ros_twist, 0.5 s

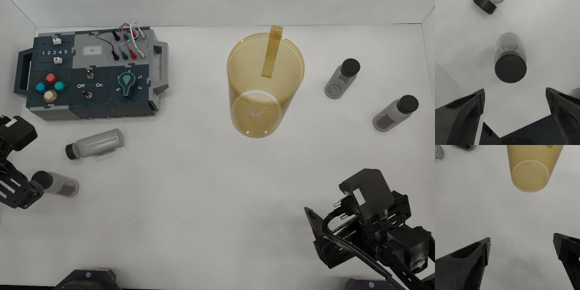R 220 -164 266, 53 37 -76, 52 -85 -4, 67. L 253 423 176, 0 1 -100, -55 -84 -1, 67. Camera 165 -3 835, 26 5 -96, 2 -100 -4

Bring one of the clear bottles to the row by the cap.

right_twist: {linear: {x: 0.000, y: 0.000, z: 0.000}, angular: {x: 0.00, y: 0.00, z: 0.00}}
right_gripper: {position: 0.067}
left_twist: {linear: {x: 0.028, y: -0.006, z: -0.079}, angular: {x: 0.00, y: 0.00, z: 0.00}}
left_gripper: {position: 0.067}
